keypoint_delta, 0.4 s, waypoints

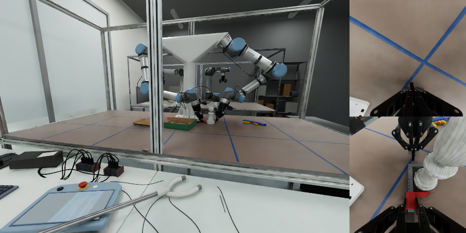R 254 321 1390, 37 93 10, 26 0 -97, 26. L 411 320 1421, -37 93 -10, 26 0 -96, 0. Camera 341, 0 20 98, 100 0 0

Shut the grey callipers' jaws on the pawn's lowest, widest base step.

R500500500507500475493500525 L496503500500499499500499499
